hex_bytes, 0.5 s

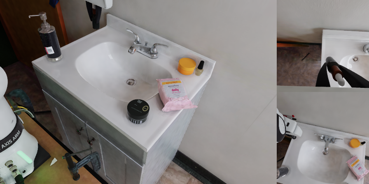R -184 438 903, -2 100 -2, 79 0 -61, 34. Camera 527, 5 72 69, 100 -6 0

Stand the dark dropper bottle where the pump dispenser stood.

8007D98C980080D7FAFFF
